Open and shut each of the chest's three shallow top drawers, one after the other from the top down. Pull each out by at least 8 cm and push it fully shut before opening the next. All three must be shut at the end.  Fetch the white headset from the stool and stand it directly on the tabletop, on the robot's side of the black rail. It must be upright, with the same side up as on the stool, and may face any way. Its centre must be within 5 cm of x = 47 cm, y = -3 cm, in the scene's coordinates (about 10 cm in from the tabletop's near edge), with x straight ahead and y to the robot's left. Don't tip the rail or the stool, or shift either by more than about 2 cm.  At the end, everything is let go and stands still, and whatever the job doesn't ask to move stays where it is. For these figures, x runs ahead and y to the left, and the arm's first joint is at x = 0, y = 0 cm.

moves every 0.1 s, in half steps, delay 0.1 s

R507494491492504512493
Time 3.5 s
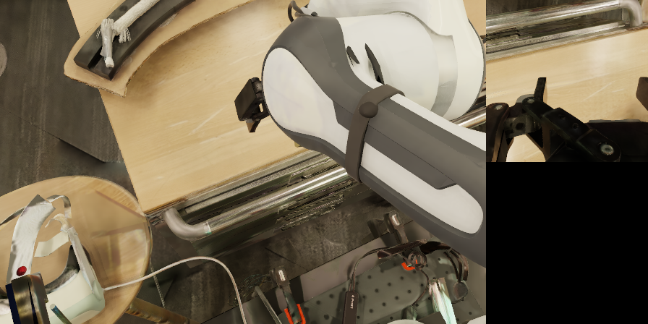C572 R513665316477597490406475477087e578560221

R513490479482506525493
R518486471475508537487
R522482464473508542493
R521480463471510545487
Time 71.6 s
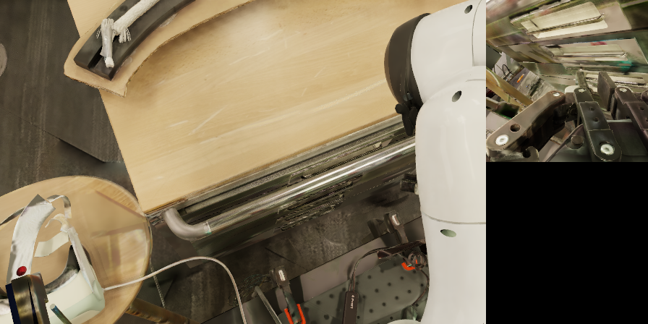C572 R572726313409534525541562566018e561610313

R408388437536462513500
R413396444536460513500
R415402450537460515500
R420410456539460514500
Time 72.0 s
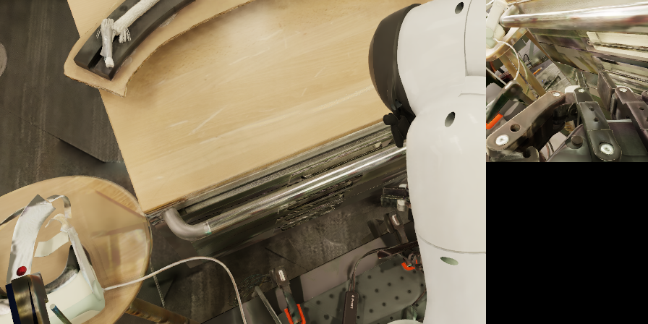C572 R559712303404526512524551582018e555600308

R422416460539460514500
R426422464537458515500
R427428468537458515500
R428436474538456512500
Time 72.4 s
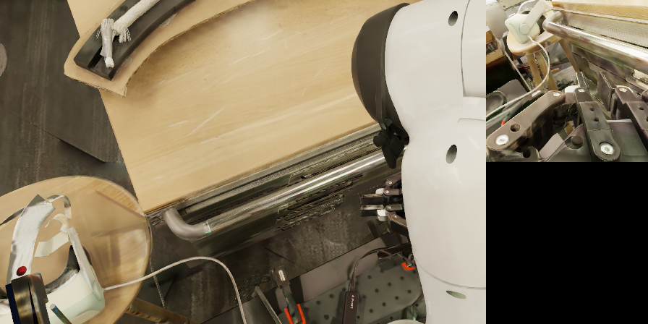C572 R547703297402519497504536593018e549591301

R430442478537456510500
R429450481537456510509
R427454483539456509509
R426460484539458509517
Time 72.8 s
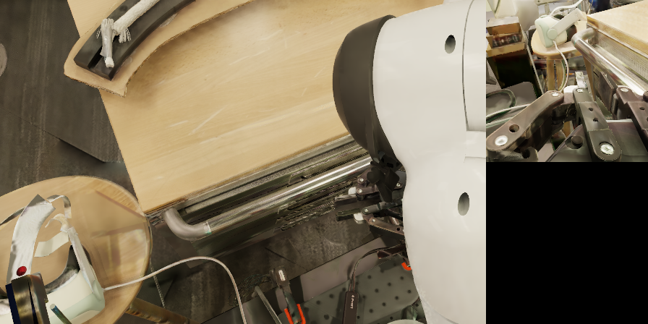C572 R535696293403515479482518597024e544584292

R426462484538458508510
R425462482538458508518
R423464483540458507510
R423464483541458509519
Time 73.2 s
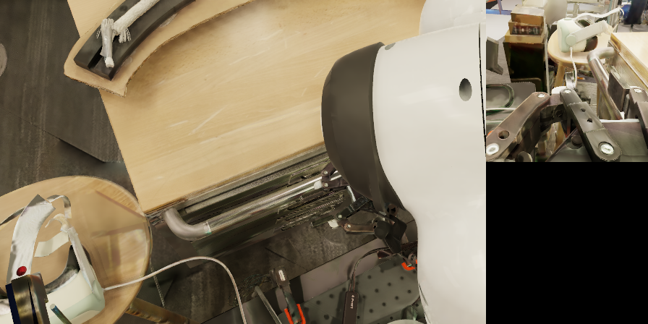C572 R523692291408516463462499593043e541577283

R424464480541460509510
R424466480543460508520
R424468480543462508510
R422468481543462510520
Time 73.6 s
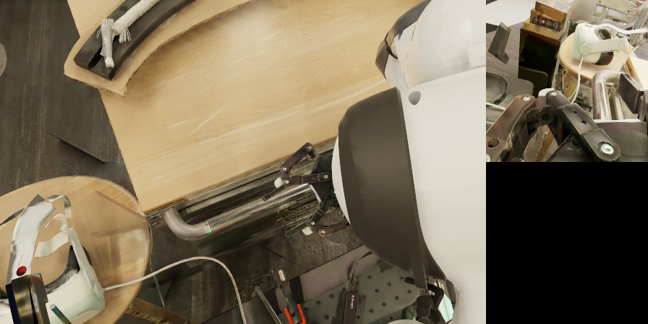C572 R510689288417521449445480581063e543570272

R422468481543462510511
R423472479544462511519
R421474478544462511511
R421476478546464511509
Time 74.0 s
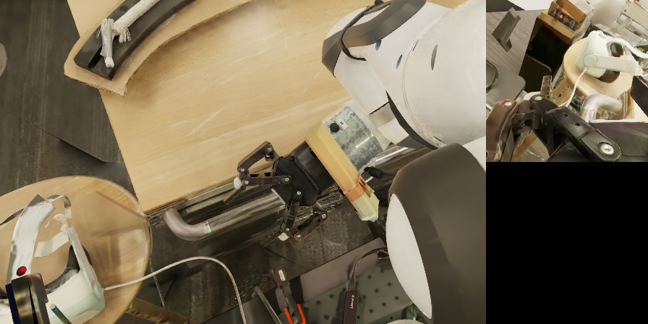C572 R498687284425529440433462564082e549564263

R421476479547464508500
R421474479547466508500
R424472480548466510500
R448474490536476508500
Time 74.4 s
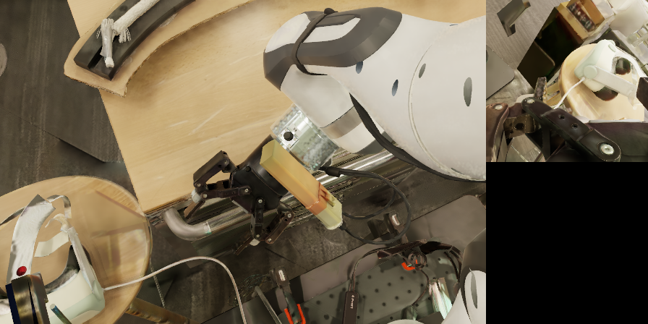C572 R486686279435540436426447542087e556561258

R453476492534478507500
R461478495531480506500
R460480493531480506500
R470482496524484505500
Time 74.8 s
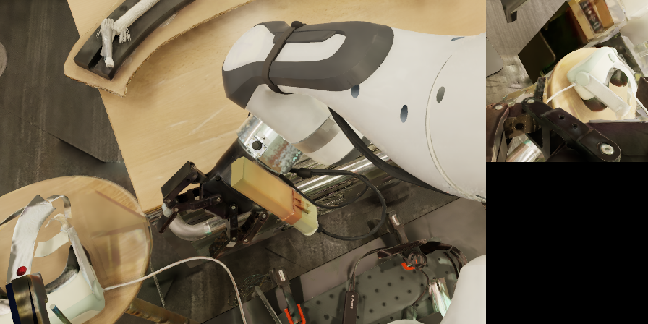C572 R479684276440548436425439525087e562559255

R472484497521486504500
R478484501520488502500
R479486502520488502500
R478484501519490503500
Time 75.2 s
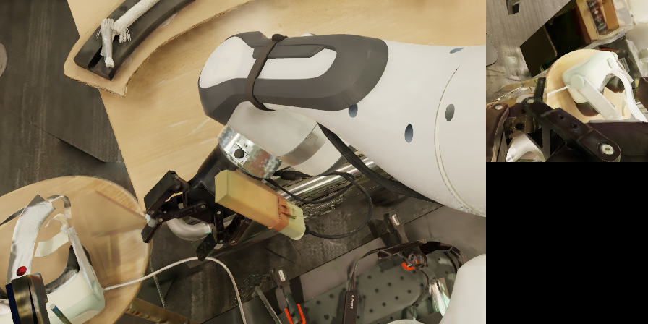C572 R475683274443553437424436515087e565559254

R480484500519490503500
R480486500516490502500
R482486499516490502500
R486488502513492501500
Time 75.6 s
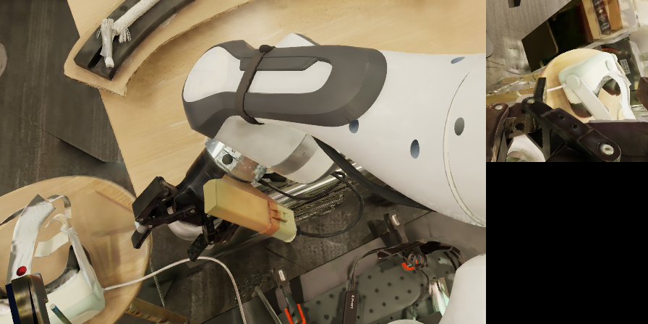C572 R472682273445556439425435508087e567559253

R492490506512494502500
R495492509507496501500
R497492508507496501500
R497492508504496500500
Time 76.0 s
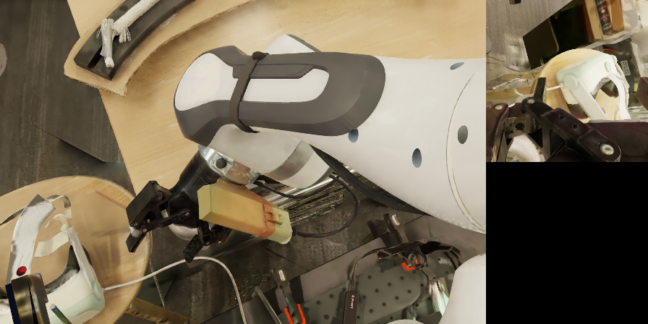C572 R471681272446558439425434505087e568559253

R497492508504498500500
R497492508
R496494506
R497496503
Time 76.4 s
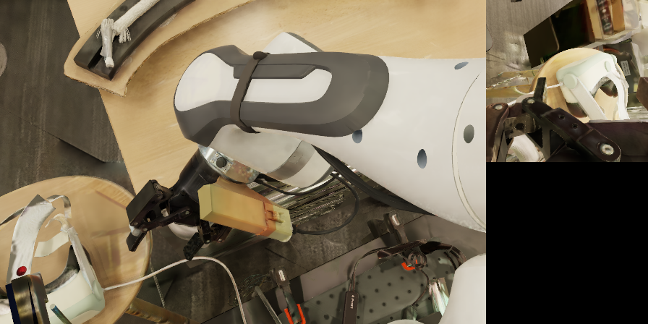C572 R471681273446559440425434503087e568559253

R497498503
hold
hold
hold
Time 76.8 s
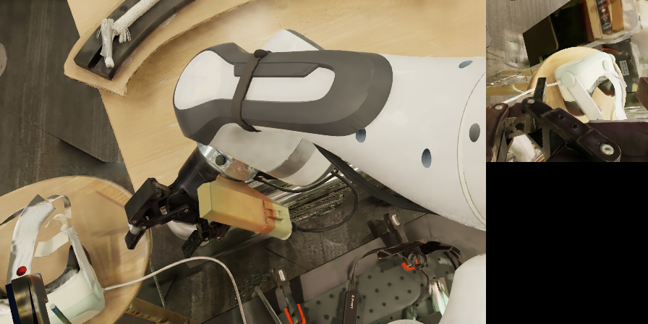C572 R470680273446559440425433502087e569559253

hold
R500502500501498497500e498500501
R501498502506494499500e505500502
R500494504512488502500e512500503
R499488509518482505500e525502509
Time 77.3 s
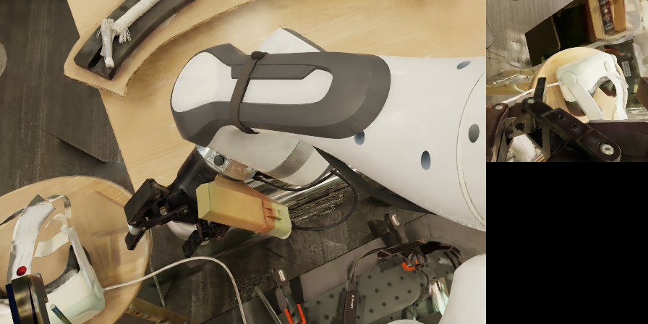C572 R471680273447560440425434500087e569559253

R497480512524476509500e539504514
R496472517530470515500e551506522
R493468520535464520500e561510530
R490466522539458525500e568516541
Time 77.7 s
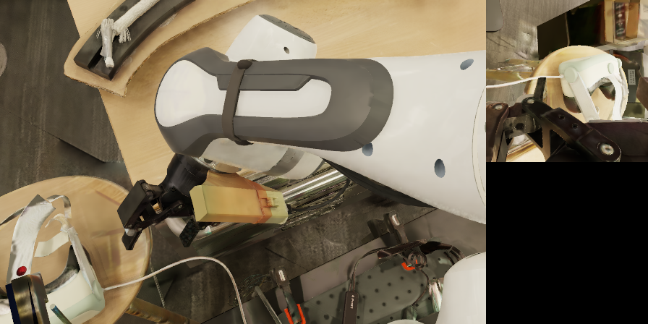C572 R470679276454568442427434481087e572559255

R484466524542452527500e569522553
R476470526544448531500e566528567
R468474527543446534500e561536580
R460480524542444536500e553544593
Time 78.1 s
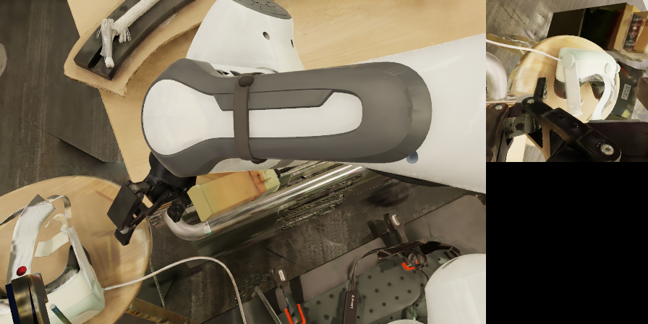C572 R467675281460577450441437450087e580562261

R452490521542442536500e543552604
R443500514538440538500e530560611
R434510504536440539500e516568617
R430524493532438539500e500574622
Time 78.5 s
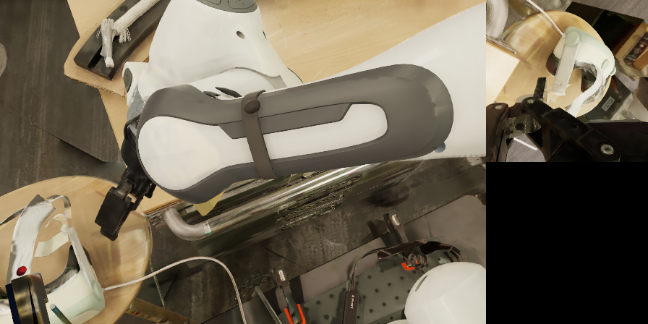C572 R460674285462582459468446422087e584568274

R427536482529438537500e484580620
R425548472527440536500e470586617
R425558458524440535500e459588611
R429566448521442533500e449590603
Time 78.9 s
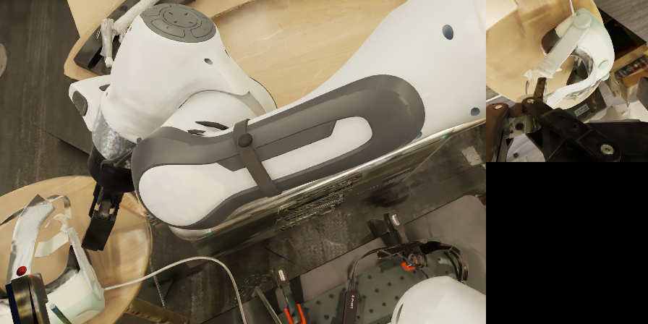C572 R448679283460584463500459409087e580577289

R434572439518444531500e441590591
R442574436516446528500e436586580
R451574436513450525500e437582566
R459570441511456521500e441574556
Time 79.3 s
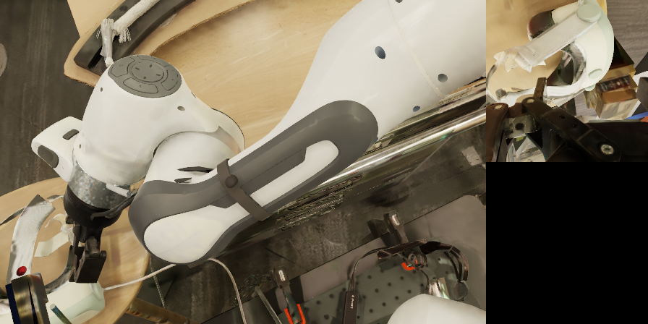C572 R439689273458582462528472408087e572587301

R467562449510462518500e449564544
R477550462506470515500e460552533
R484536479505478511500e475538522
R492524497504484509500e487526514
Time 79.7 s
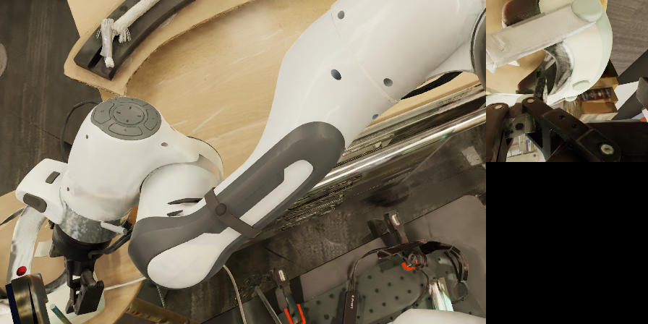C572 R434696263459581458544478413087e564595307

R495516509505490507500
R499512513504492505500
R499512513504494505500
R501512513503494503500
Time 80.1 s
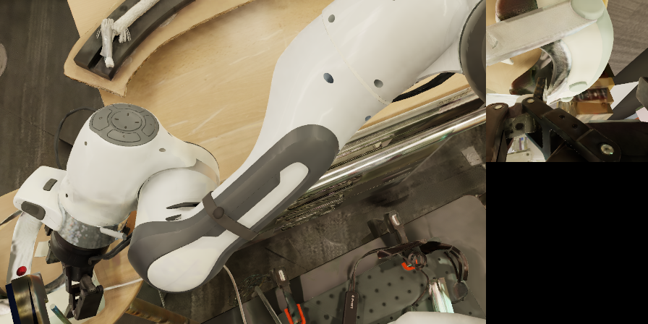C572 R434697262459580457547479414087e563597308

R501512513503492503500
R500512511503494503500
R501508506
hold
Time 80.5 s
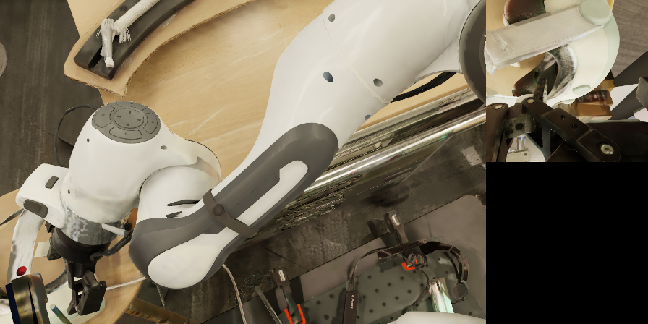C572 R434699263459581458549481415087e563597308

hold
hold
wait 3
R491516489
R482532477
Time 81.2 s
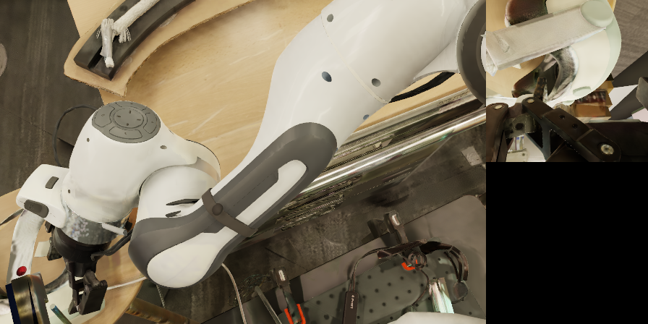C572 R434699263459580457550481415087e562598308

R482530479
R479534476
R479532481
R482528488
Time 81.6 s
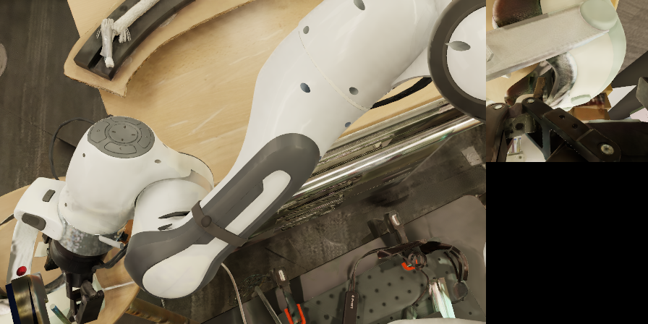C572 R431704260459580457551481416087e557599308

R483526490e473522507
R483522492e480524509
R484518494
R487514495497506499500
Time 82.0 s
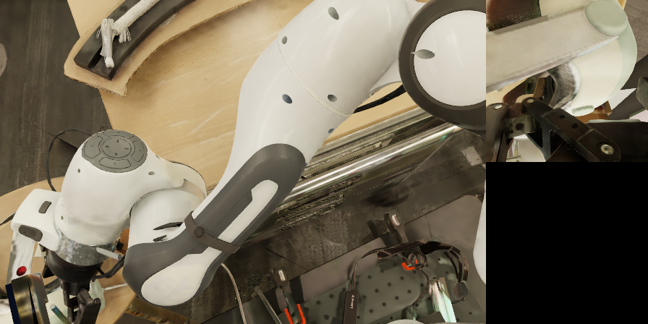C572 R430708258459581457552482416087e552601308

R487512495497506499500
R487510495
R489508496
R489506496e495520509
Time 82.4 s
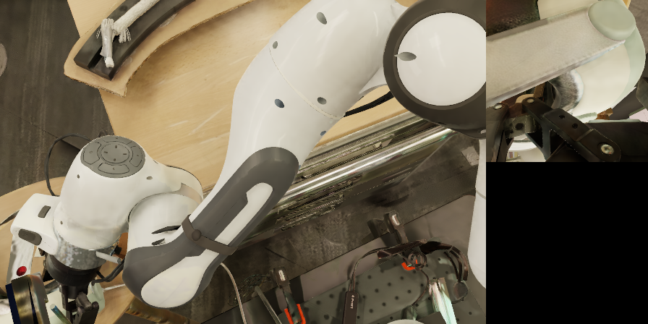C572 R428711256459580457552481417087e550604309

R490506498e498522510
R491504499
R494504502
R497502503
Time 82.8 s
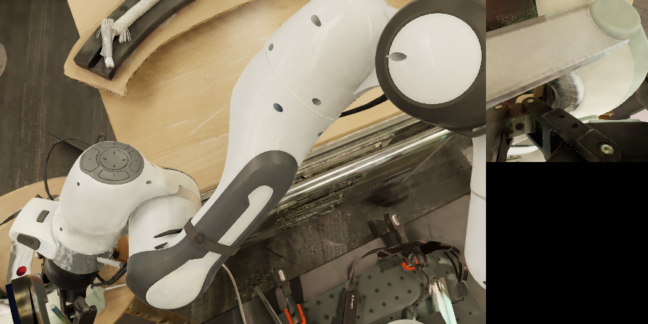C572 R427712255458580457552482416087e549606310

R497500503
R500498504
R500498504
hold
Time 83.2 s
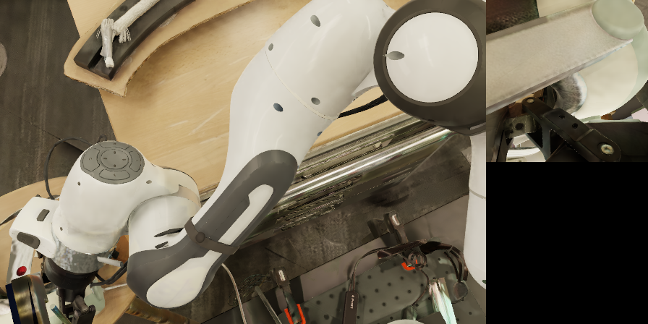C572 R427712256458580457550481416087e549607310

hold
hold
hold
R501496497
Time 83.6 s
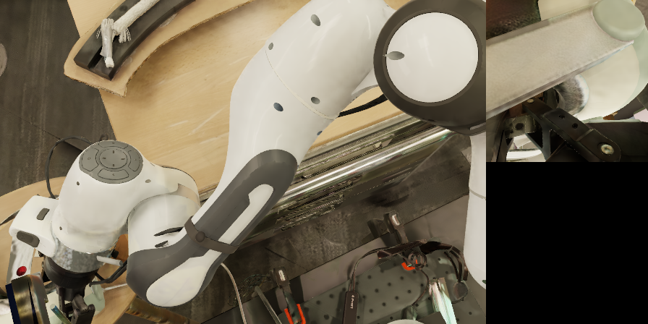C572 R427712256458580457549481415087e549607310

R501496497
hold
hold
hold
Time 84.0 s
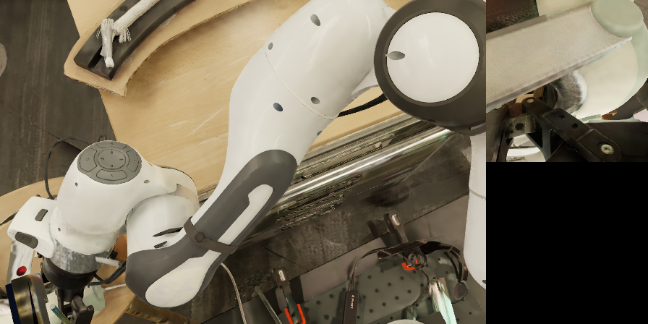C572 R427712256458580457550481415087e549607310

hold
R503500501500500500460
R503500501500500500460
R503500501500500500460
R503500501500500500460
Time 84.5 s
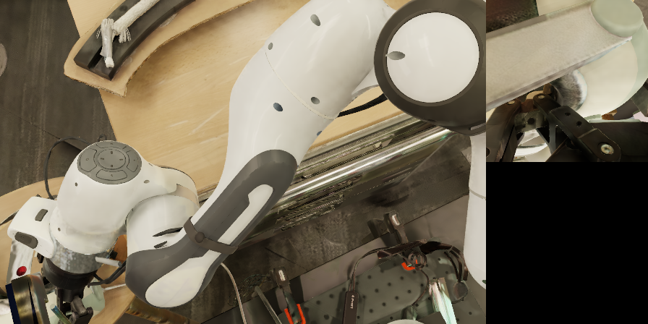C572 R427712256458580457550481415072e549607310

R503500501500500500460
R503500501500500500460
R503500501500500500460
hold
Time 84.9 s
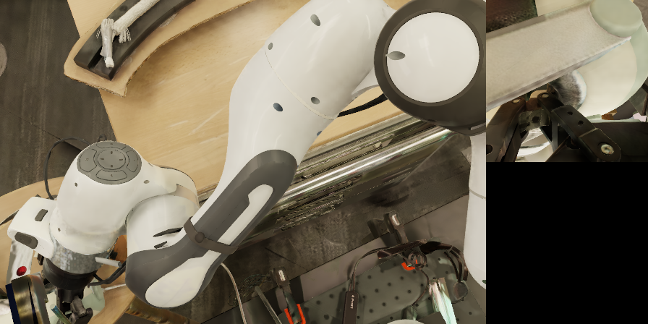C572 R427712256459580457550480415069e550607310

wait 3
R503494501
R503488501
R508476508
R512462512500502500490
R520442522500506500490
R524424526499510503490e571470498
R534408533499514503490e588460492
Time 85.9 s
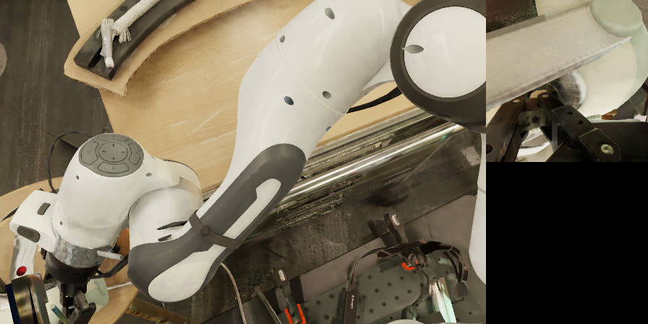C572 R429709258459581458549480415069e554605311

R543398538499516503490
R550394546499518503490
R556390548499520503490
R539418531499514503490
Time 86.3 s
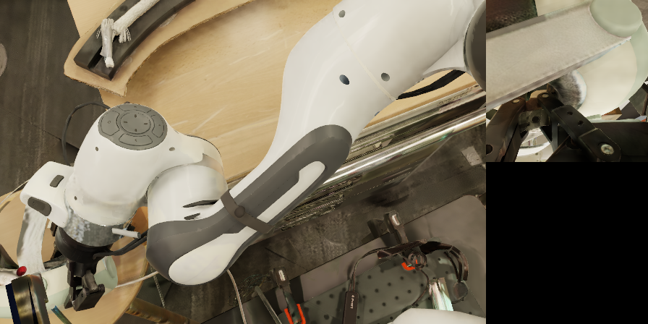C572 R435697266456581462542481411069e567600310

R523446512499510503490
R504470494497504503490
R491480484494502502490
R485478485495502504490
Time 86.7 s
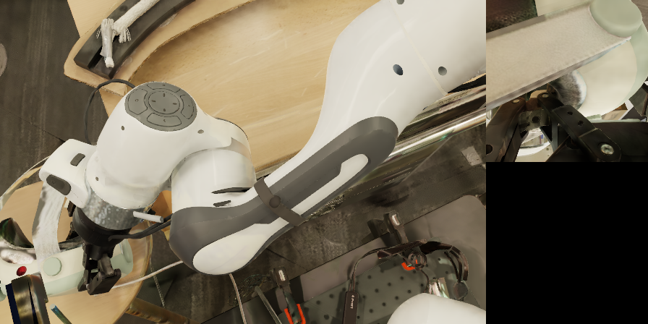C572 R441691270455582465538482409069e577596307

R482476488495502504490
R482478493496502506490
R485484496
R489490500
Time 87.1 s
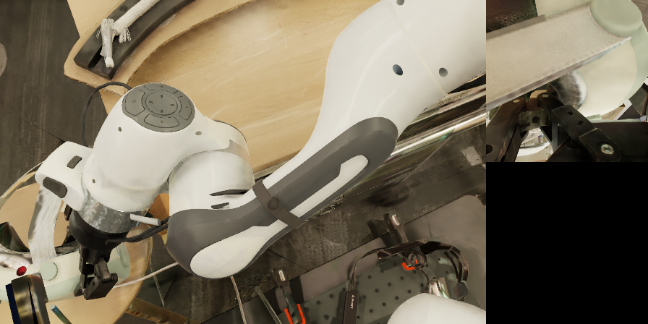C572 R440689268454581464538481409069e577596307

R492496501
R496500502
R496500502
hold
